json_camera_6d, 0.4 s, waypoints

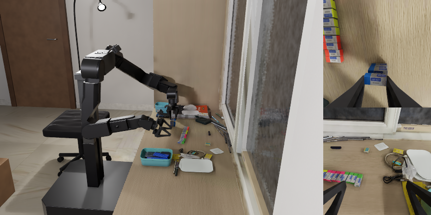R 45 138 1688, 94 35 2, -9 31 -95, 99. L 80 74 1994, 4 99 17, -96 0 26, 34. Camera 813, 0 -94 -34
{"right": {"position": [0.045, 0.138, 1.688], "rotation": [0.340, -0.884, -0.322, -0.092, 0.310, -0.946], "gripper": 0.099}, "left": {"position": [0.080, 0.074, 1.994], "rotation": [-0.260, 0.172, -0.950, -0.965, -0.002, 0.263], "gripper": 0.034}}

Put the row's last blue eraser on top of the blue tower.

{"right": {"position": [0.045, 0.140, 1.686], "rotation": [0.340, -0.883, -0.323, -0.092, 0.310, -0.946], "gripper": 0.099}, "left": {"position": [0.077, 0.074, 1.998], "rotation": [-0.267, 0.173, -0.948, -0.962, 0.005, 0.272], "gripper": 0.023}}
